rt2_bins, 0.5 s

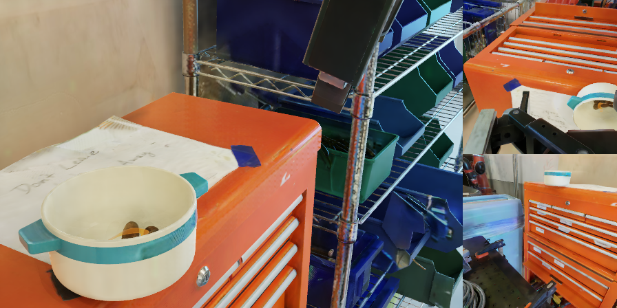R 506 67 501, 35 -24 -91, -11 95 -29, 89. Camera 346 432 619, 53 -74 -43, -81 -58 0

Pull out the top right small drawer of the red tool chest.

0 138 105 94 89 107 142 0
